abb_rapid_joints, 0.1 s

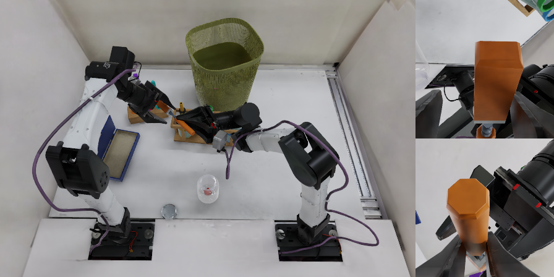R joints 38 111 61 80 -69 -49, 279 103 269, -33 93 18, 29 -8 95, 15. L joints -7 98 102 -77 31 -57, 320 151 252, 18 -54 -83, 66 -56 50, 46. Camera -167 14 940, 50 1 -87, 0 -100 -1
T_ROB_R: MoveAbsJ [38.0,111.0,61.1,79.9,-68.8,-48.7], vmax, fine, tool0;
T_ROB_R: g_MoveTo 14.6;
T_ROB_L: MoveAbsJ [-7.3,97.5,101.7,-76.9,30.7,-56.9], vmax, fine, tool0;
T_ROB_L: g_MoveTo 45.8;

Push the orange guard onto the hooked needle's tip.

T_ROB_R: MoveAbsJ [38.6,110.6,60.3,77.6,-69.9,-49.9], vmax, fine, tool0;
T_ROB_R: g_MoveTo 0.0;
T_ROB_L: MoveAbsJ [-6.3,97.9,101.2,-76.4,32.0,-55.3], vmax, fine, tool0;
T_ROB_L: g_MoveTo 45.5;
